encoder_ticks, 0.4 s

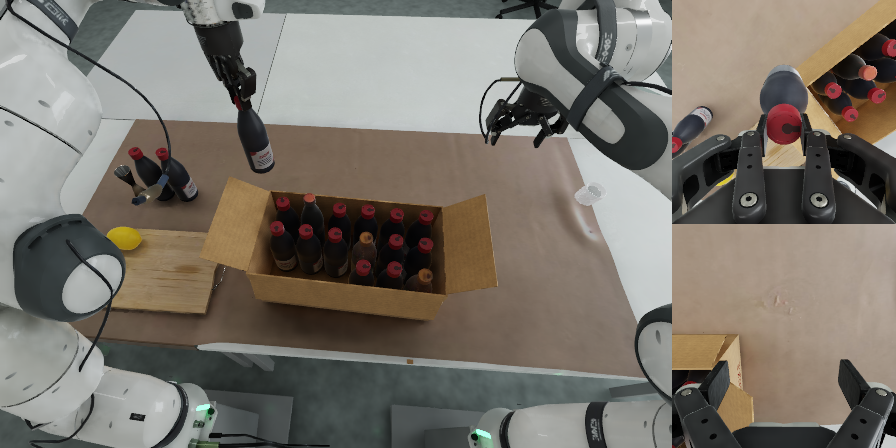R joints 3 -2 3 -95 -1 94 9, 550 -347 332, 0 -1 -100, -4 -100 1, 88. L joints -9 11 -12 -65 0 75 23, 553 240 418, -4 -3 -100, -66 -75 5, 32. Camera -7 -3 871, 52 5 -85, 7 -100 -1
2077,2027,2084,967,2040,3118,2152,88,1941,2171,1907,1308,2045,2899,2310,32

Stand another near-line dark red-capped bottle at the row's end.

2077,2027,2084,967,2040,3118,2152,88,1975,2172,1932,1253,2069,2972,2374,0
